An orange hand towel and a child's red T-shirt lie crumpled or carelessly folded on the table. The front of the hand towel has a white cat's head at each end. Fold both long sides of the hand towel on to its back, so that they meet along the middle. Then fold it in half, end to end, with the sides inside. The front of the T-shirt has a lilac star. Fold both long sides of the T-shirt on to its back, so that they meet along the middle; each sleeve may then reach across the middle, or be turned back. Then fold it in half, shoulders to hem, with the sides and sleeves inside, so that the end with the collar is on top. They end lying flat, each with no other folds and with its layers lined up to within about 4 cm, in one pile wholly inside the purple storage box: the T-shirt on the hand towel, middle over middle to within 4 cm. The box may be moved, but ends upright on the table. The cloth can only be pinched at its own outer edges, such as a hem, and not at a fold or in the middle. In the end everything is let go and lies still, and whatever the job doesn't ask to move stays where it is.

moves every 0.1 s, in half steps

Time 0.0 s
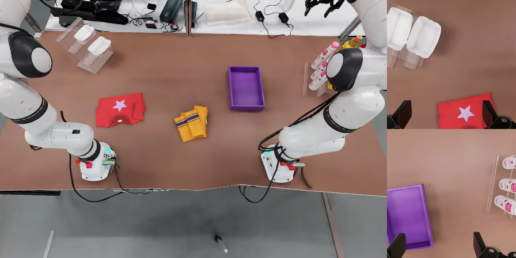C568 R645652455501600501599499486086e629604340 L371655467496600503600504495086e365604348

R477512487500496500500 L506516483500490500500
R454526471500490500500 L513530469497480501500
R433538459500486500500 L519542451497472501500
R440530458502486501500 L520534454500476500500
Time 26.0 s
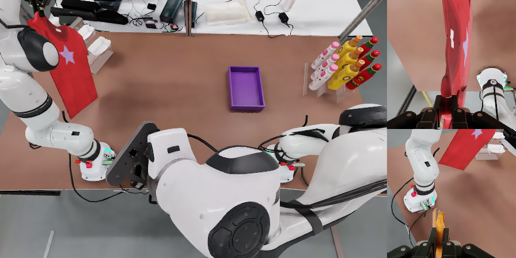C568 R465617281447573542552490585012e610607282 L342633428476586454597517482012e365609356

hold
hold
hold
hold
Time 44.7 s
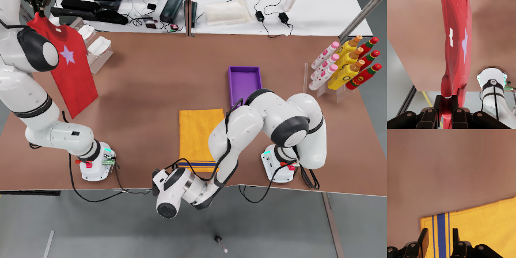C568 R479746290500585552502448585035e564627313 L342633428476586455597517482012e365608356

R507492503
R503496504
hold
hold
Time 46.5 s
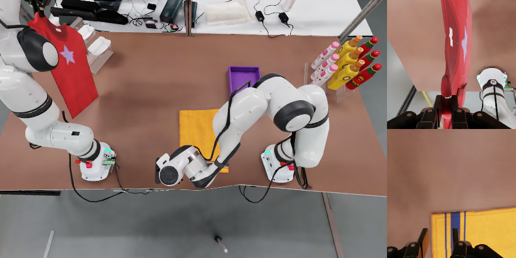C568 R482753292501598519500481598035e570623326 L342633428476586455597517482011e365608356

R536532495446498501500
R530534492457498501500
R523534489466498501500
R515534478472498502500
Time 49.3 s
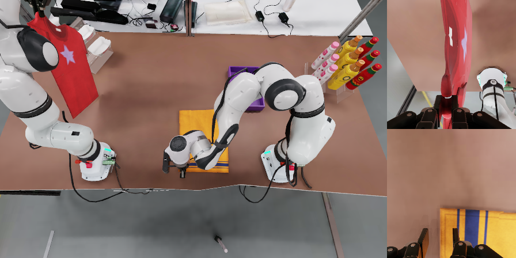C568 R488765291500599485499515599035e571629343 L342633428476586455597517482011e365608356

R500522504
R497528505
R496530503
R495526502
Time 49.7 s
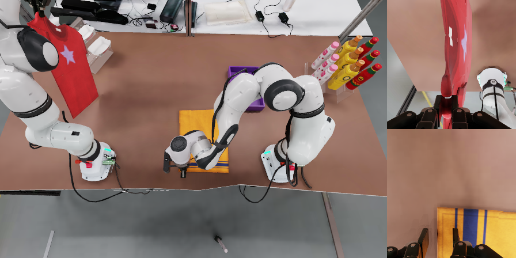C568 R489766291500599485499515599035e571629343 L342633428476586455597517482011e365608356

R493522501
R493516501
R492514503502500501466
R492514503502500501466
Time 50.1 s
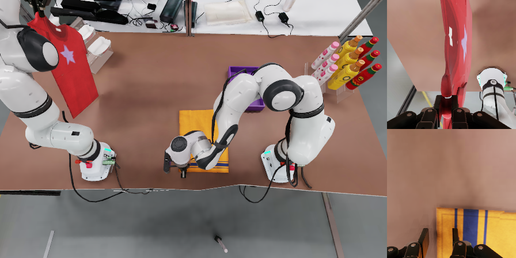C568 R489767291500599485498515599026e570630343 L342633428476586455597517482011e365608356

R492514503502500501467
R495514502503502499483
R494512504503502499489
R494512504503502499489
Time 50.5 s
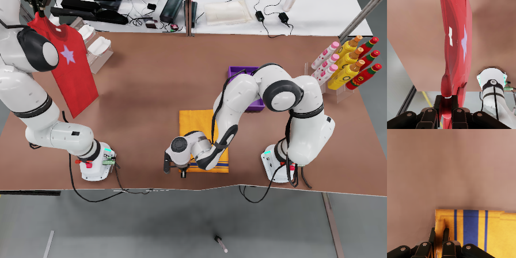C568 R488767291500599485498515599012e570630343 L342633428476586455597517482011e365608356

R494512504503502499489
R494512504
R494512504
R494512504
R494512504
R494512504
R494512504
R494512504
R494512504
R494512504
R494512504
R494512504
R494512504
R497466512502504501490
R500420522503504504490
R509380542503506508490
R520350563504506511490
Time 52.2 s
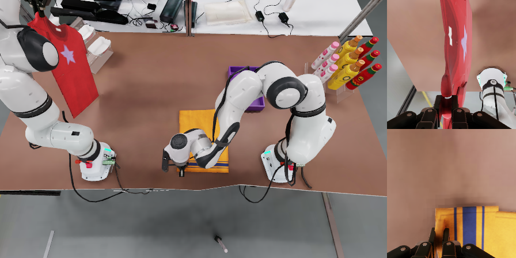C568 R486762291497599483499517599012e573628344 L342633428476586455597517482011e365608356

R543346590507506512490
R552390576510504507490
R562404583512506508490
R558426568510506507490
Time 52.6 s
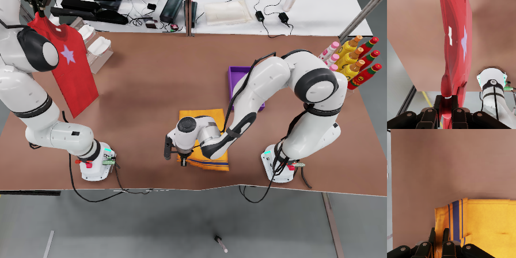C568 R488741303489598483500517599012e590615343 L342633428476586455597517482011e365608356

R549430564507506508490
R542436565509506509490
R537442562509506509490
R533444560508506511490
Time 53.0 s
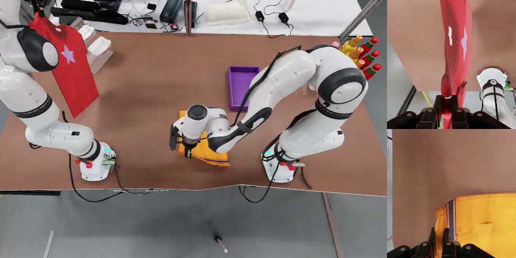C568 R493730310483597484501517599012e603608340 L342633428476586455597517482011e365608356

R531448560509506509490
R529452559507506508490
R528454558505506507490
R530438575505506509490
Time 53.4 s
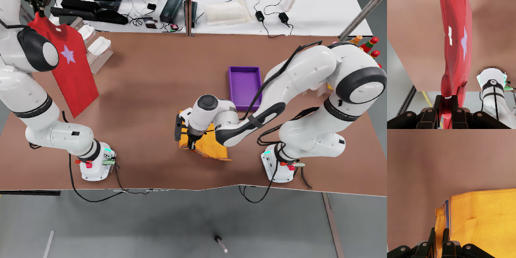C568 R496723319478597488504513599012e615605340 L342633428476586455597517482011e365608356

R537418589503506512490
R541398598499508515490
R545386600496510518490
R550380600493512519490
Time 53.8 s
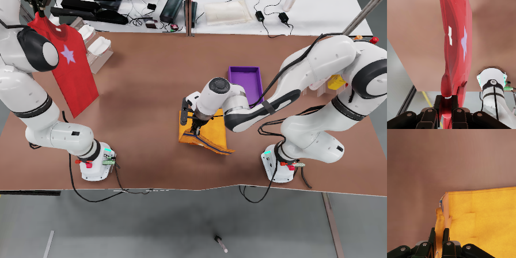C568 R501711336471596493505509599012e629607345 L342633428476586455597517482011e365608356

R551382596493512519490
R552384594493512519490
R549388595496510518490
R549388597498508517490
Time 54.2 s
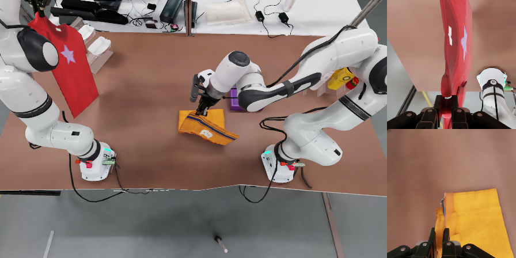C568 R507695352462592492511513599012e648613351 L342633428476586455597517482011e365608356

R549388601501508516490
R546386607503508517490
R545384609506508516490
R546384611506508516490
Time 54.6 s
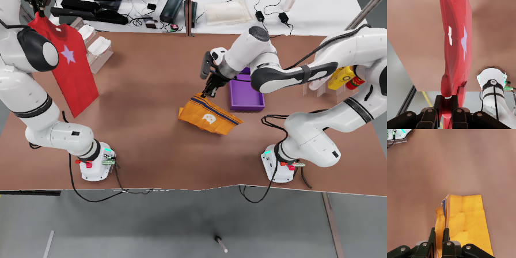C568 R512682366454589495514513598012e660619353 L342633428476586455597517482011e365608356

R546386611506508516490
R546386611506508516490
R546386611505508513490
R547386609505506513490
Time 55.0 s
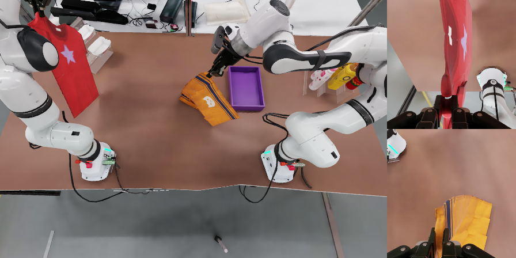C568 R518667383446584499518513598012e668624353 L342633428476586455597517482011e365608356

R547386609506506512490
R545386609506508512490
R545386609506508512490
R545388609505508509490
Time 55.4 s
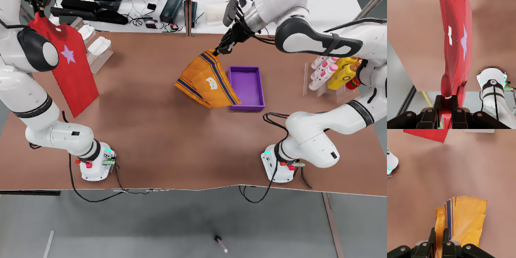C568 R525650401439579505522511597012e671627353 L342633428476586455597517482011e365608356

R545388609505506509490
R545388609503506508490
R540386606502506510490
R533380598500504509490
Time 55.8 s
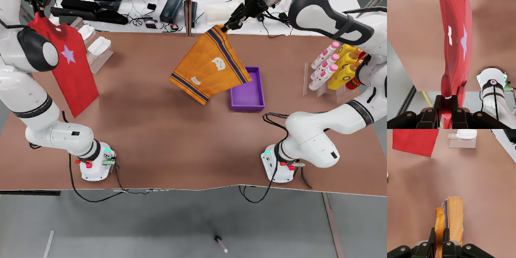C568 R532636417436576510526509596012e671627354 L342633428476586455597517482011e365608356

R525374590499504506490
R521366581497502505490
R518360578496504503490
R508392553
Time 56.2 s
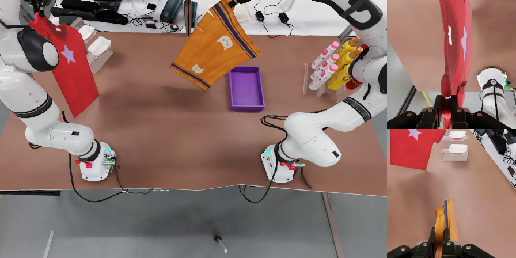C568 R538618432432572512529511595012e665626358 L342633428476586455597517482011e365608356

R499428526
R493460505
R494480495501498494490
R496488494
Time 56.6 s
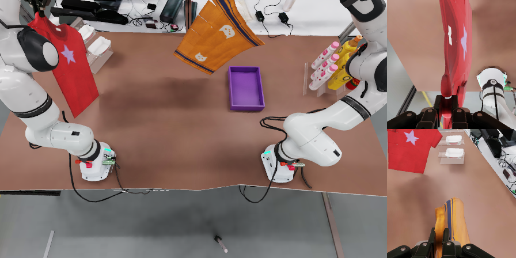C568 R537612435432572513530510595012e660623359 L342633428476586455597517482011e365608356

R499488493
R502488496
R501490498
R500496500
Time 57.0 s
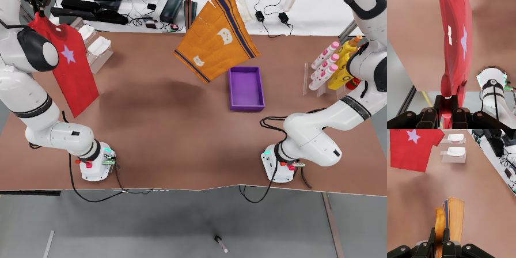C568 R537610434433573512529510595012e658622358 L342633428476586455597517482011e365608356

hold
hold
R502504501
hold
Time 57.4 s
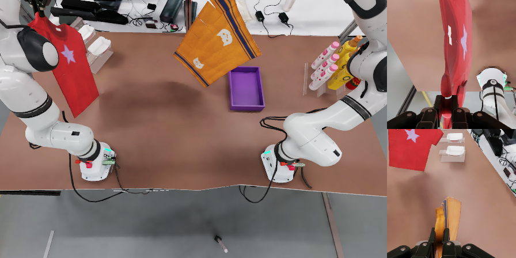C568 R537611434434574513529510595012e657621357 L342633428476586455597517482011e365608356

hold
hold
hold
hold
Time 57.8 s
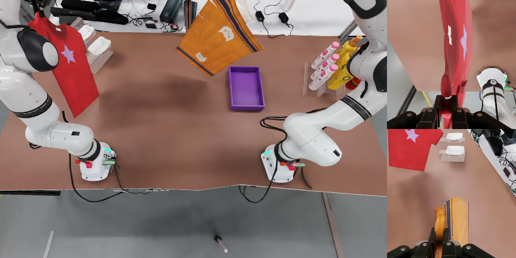C568 R537611434434574513529510595012e657621357 L342633428476586455597517482011e365608356

hold
hold
hold
hold
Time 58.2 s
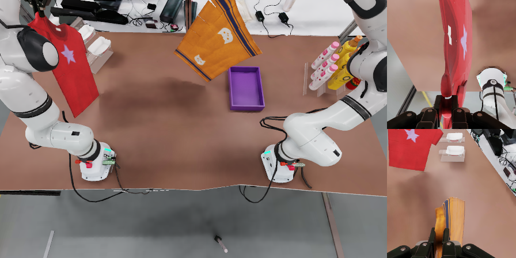C568 R537611434434574513529510595012e657621357 L342633428476586455597517482011e365608356

hold
hold
hold
hold
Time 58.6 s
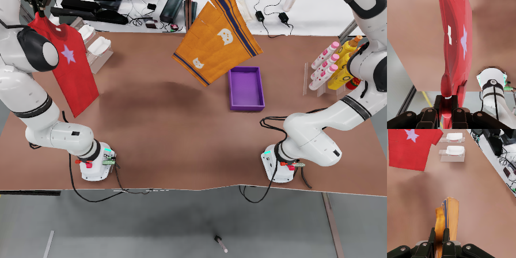C568 R537611434434574513529510595012e658621357 L342633428476586455597517482011e365608356

hold
R500500496
R498500495
R498500495
